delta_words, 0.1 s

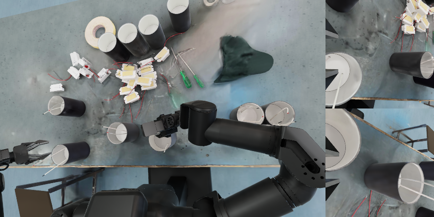R -189 753 -13, -61 77 -20, -31 0 95, 36. L -722 705 -104, 61 76 21, 32 1 -95, 47. Camera 909, -21 97 10, 98 21 0

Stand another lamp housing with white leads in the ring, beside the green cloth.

R tipaway 0 close 4 L right 0 tipaway 0 close 1
